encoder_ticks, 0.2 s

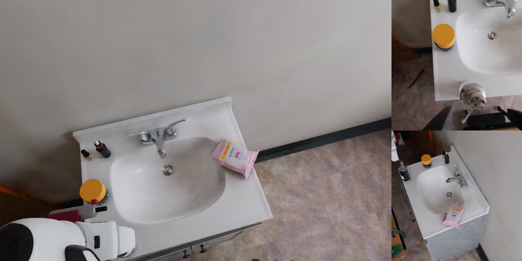R joints 9 -47 25 -158 15 119 73, 284 180 232, 8 -1 -100, -13 -99 0, 84. Camera 179 -40 894, 45 -12 -89, -30 -95 -2
2146,1516,2328,250,2222,3397,2874,84

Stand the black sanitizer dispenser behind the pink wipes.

2144,1518,2331,236,2224,3416,2871,85
